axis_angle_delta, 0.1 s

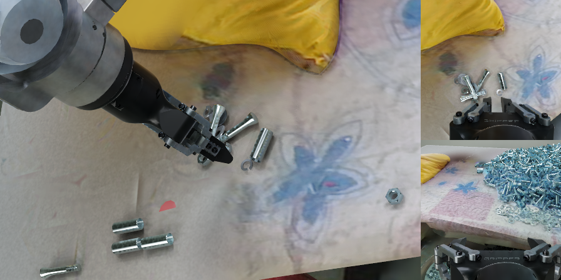R 297 -330 111, 78 23 -58, 26 -96 -3, 103. L 508 205 36, 2 -2 -100, -66 -75 0, 18. Camera 109 -233 710, 46 49 -74, 4 -84 -54

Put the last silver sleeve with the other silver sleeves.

left position: 0.5 -1.0 -0.1; rotation: -0.03 0.00 1.00 5.1; gripper: 1.9
